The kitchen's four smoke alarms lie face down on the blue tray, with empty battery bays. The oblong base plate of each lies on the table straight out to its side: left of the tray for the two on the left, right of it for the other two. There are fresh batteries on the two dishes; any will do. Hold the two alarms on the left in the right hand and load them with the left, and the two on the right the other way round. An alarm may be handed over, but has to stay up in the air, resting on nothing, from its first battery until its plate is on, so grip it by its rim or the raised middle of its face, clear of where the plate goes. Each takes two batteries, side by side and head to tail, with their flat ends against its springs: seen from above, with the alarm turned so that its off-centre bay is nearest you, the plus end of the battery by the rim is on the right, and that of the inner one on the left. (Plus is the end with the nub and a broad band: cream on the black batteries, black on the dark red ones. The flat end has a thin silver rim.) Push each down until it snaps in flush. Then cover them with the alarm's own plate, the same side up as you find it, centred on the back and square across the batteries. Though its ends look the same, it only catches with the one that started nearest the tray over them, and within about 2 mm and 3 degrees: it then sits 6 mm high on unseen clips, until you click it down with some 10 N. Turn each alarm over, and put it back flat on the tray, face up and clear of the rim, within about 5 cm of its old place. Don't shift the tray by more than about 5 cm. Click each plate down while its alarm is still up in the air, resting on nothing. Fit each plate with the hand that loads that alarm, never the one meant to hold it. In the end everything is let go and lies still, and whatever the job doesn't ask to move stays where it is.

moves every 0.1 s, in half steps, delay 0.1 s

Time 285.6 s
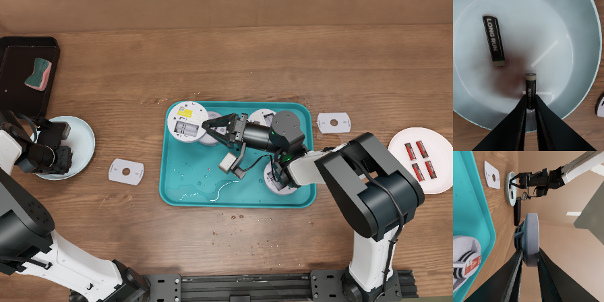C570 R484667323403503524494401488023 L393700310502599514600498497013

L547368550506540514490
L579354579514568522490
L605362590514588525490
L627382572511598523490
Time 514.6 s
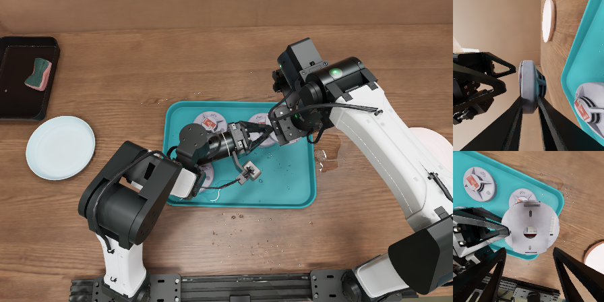C570 R534659320495599513593500536071 L524669322594502535494599511022

R499464515493612519500 L501496503489500495490
R498490517489632522500 L500498500474500489490
R499504515484644523500 L500498500438500476490
R500506513483650525500 L502498501408500466490
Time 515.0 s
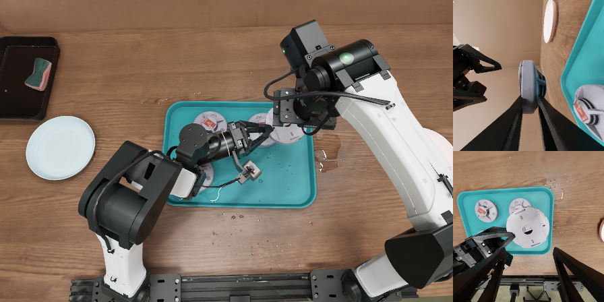C570 R534651322494599515599508488071 L524669322594501535497600505022

R499502515484652523500 L502500501383500456490
R500502513484652523500 L502502501372500452490
R501504512486626520490 L500502500365500449490
R501506507486602515490 L500500500363500448490
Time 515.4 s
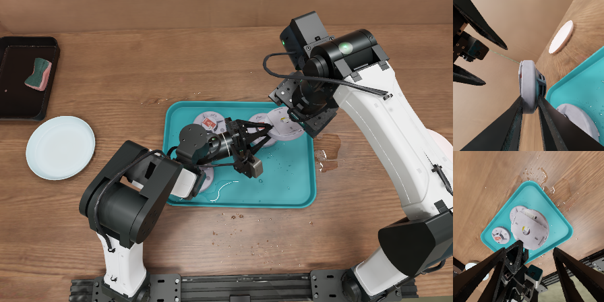C570 R534650324492599513566516427069 L524669322594502535515587454022

R502508505489566508495 L503500499360500449490
R502510505493540505500 L503502499358502448490
R503512504495522502500 L503504499358502448490
R504510502496512500500 L502504501358500448490
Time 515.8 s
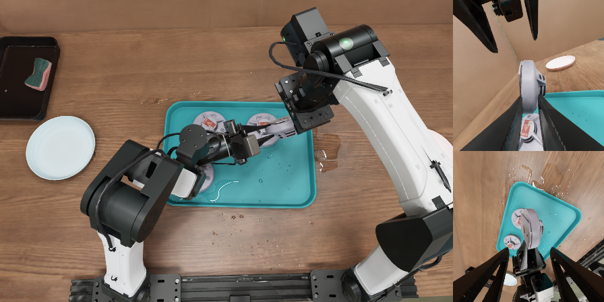C570 R534650324491599513539515409062 L524669321594502534532534412022

R504510502496508498500 L502502501358500448490
R505510503496506498500 L502498501360500449490
R504510502 L502500501360500449490
R504506502 L502500501360500449490
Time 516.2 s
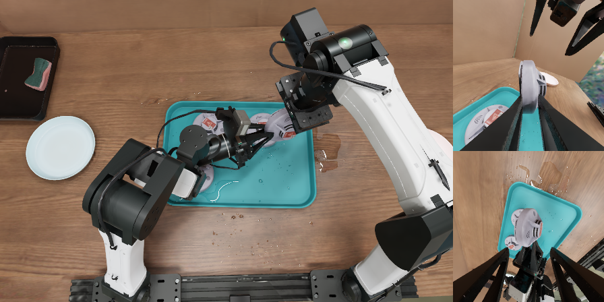C570 R534650324491599512535514407062 L524669322594502534532463413022

L502502501362500450490
L502504501363500448490
L502504501387500458490
L502502501409500467490
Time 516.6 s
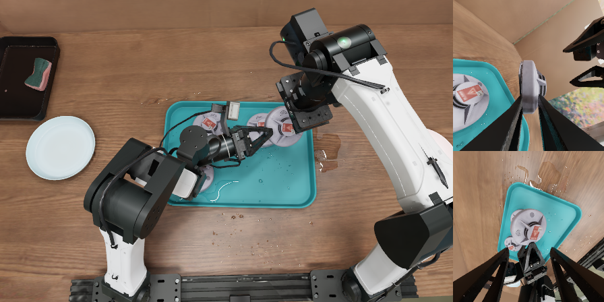C570 R534651324491599511534514407062 L524669323594502534519415450022

L502498501444500479490
L502498501468500489490
L502498501485502495490
L503498499493502496490
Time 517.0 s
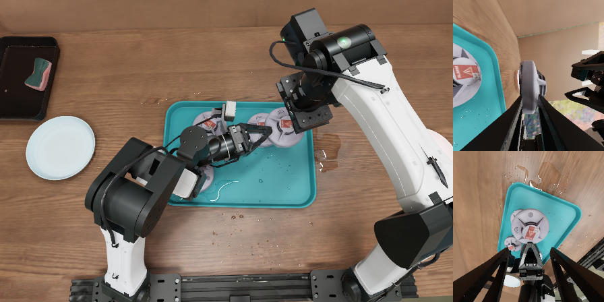C570 R534651324491599511534514407062 L524669323594501534507401485022

hold
hold
hold
hold
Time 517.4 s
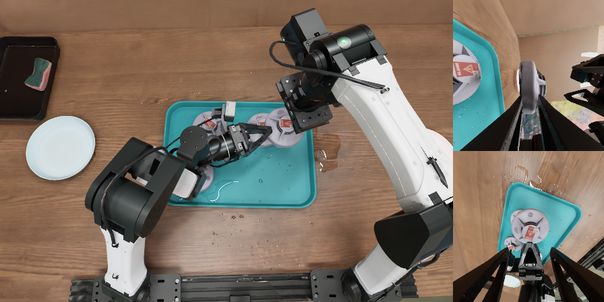C570 R534651324491599511534513407062 L524669323594501534506401488022

R504518500499500497500
R506536496497502496500
R505560494496504496500
R503566490496506496500
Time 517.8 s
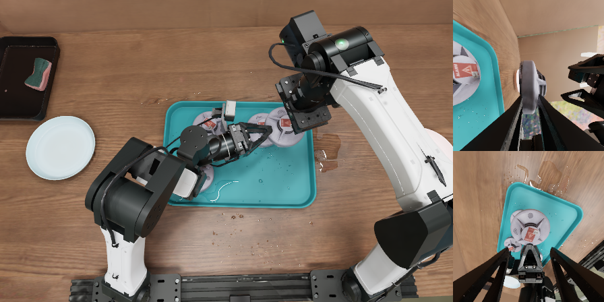C570 R534654325492599511534513407062 L524669323594501534506401488022

R501556489498506495500
R501544489
R502536492
R502530492
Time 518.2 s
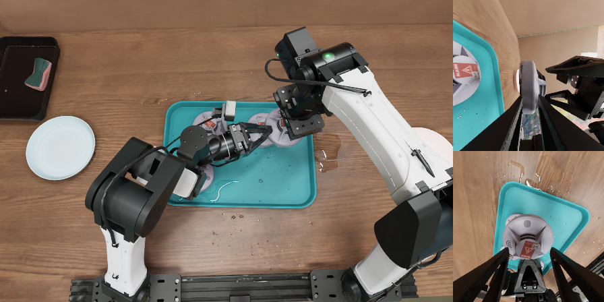C570 R534663325493599510532511406062 L524669323594501534506401488022

R500518491
R501516489
R500516491
R501514489
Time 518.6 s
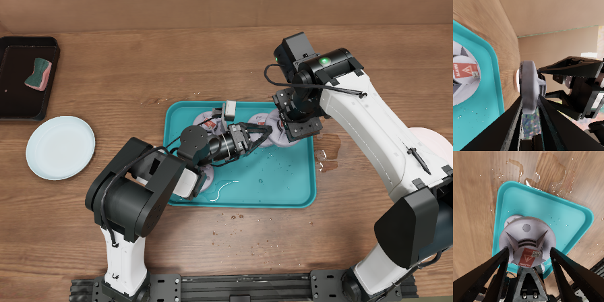C570 R534666325494599510531511406062 L524669323594501534506401488022

R501510489
R498500495503500499500 L500496500
R496492500504500500500 L500496500
R496492500 L500496500
R496492500 L500496500
R496492500504500500460 L500496500
